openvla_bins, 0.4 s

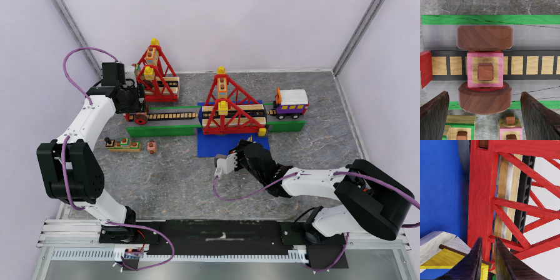R 115 12 858, -45 -44 78, -7 -85 -52, 9. L -278 -120 881, 2 -15 99, 100 -3 -3, 54. Camera 850, -3 -49 -87

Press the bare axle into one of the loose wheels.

91 123 124 133 115 160 24 128 128 128 128 128 128 163
